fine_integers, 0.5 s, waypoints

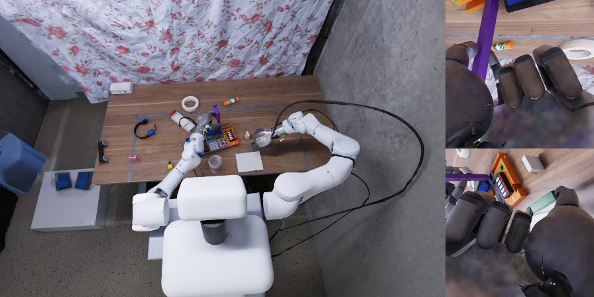R 491 -243 93, 55 19 -82, 23 -97 -7, 45, tips -49 -128 238, -49 -185 243, -20 -140 138, -1 -142 133, 16 -149 128. L 619 -29 119, 22 -53 -82, 91 41 -1, 11, tips -80 151 210, -80 176 215, -43 152 124, -25 150 119, -8 162 112. Camera -192 -21 1305, 47 -1 -88, -6 -100 -1
49103,-24275,9339,-28544,-2994,-8897,4485,-4855,-12837,23796,-4925,-18494,24253,-1960,-13987,13789,-90,-14169,13317,1617,-14926,12800,61942,-2941,11891,14072,21826,-4615,1096,-7955,15100,21020,-8015,17609,21539,-4278,15215,12421,-2507,15017,11867,-847,16172,11152

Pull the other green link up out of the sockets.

49123,-24259,9342,-28538,-2980,-8903,0,-4855,-12835,23797,-4928,-18500,24254,-1960,-13987,13789,-93,-14174,13312,1617,-14926,12800,61750,-2969,11513,14387,21723,-4555,0,-7962,15083,21031,-8006,17592,21533,-4278,15215,12421,-2506,15017,11869,-850,16177,11147
